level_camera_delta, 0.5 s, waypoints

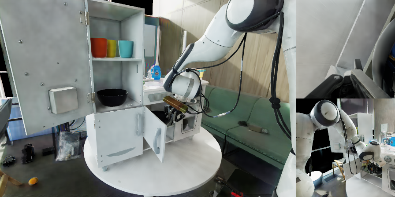R 145 396 838, -26 95 17, -79 -31 54, 30. Camera 629, 1 29 96, 100 -3 0

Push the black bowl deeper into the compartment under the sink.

R500499499504501505499
